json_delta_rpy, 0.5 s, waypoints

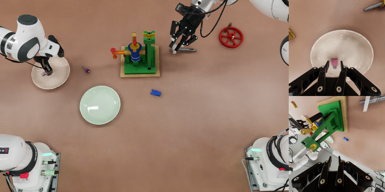R 441 -113 220, -68 55 -49, -24 -79 -57, 30. L 440 530 23, -14 20 -97, -82 -58 0, 45. Camera -66 13 1039, 33 1 -94, -2 -100 -2

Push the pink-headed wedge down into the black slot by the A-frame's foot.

{"right": {"position": {"x": 0.0, "y": 0.0, "z": 0.1}, "grip": 0.33}, "left": {"position": {"x": 2.3, "y": -1.5, "z": 0.5}, "rotation": {"roll": 0.0, "pitch": 0.0, "yaw": -0.1}, "grip": 0.52}}
